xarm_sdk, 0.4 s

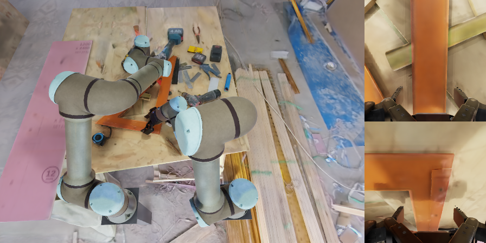R 408 170 43, 9 65 -76, -98 18 3, 87. L 703 173 42, -1 9 -100, 62 79 6, 88. Camera -139 -20 1036, 49 -2 -87, -4 -100 0
right.set_servo_cartesian([408.3, 169.8, 43.3, 177.6, 40.8, -102.0])
right.set_gripper_position(847)
left.set_servo_cartesian([703.3, 173.1, 41.7, 176.4, -3.7, 142.2])
left.set_gripper_position(850)

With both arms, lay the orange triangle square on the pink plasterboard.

right.set_servo_cartesian([409.5, 175.4, 37.3, 177.6, 40.9, -101.9])
left.set_servo_cartesian([703.7, 175.2, 32.8, 176.5, -3.8, 142.2])
